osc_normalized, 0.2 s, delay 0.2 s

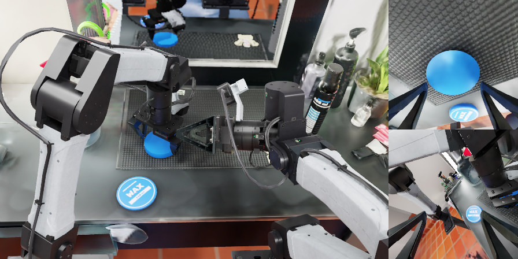R 189 -35 210, 24 95 -20, 64 -31 -70, 98. L 324 36 29, -1 4 -100, -53 -85 -3, 98. Camera -253 4 699, 68 -7 -73, -5 -100 5

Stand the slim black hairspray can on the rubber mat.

[-0.095, -0.149, -0.025, -0.419, -0.005, -0.097, -1.00, 0.014, -0.284, 0.054, -0.306, -0.248, -0.119, -0.70]
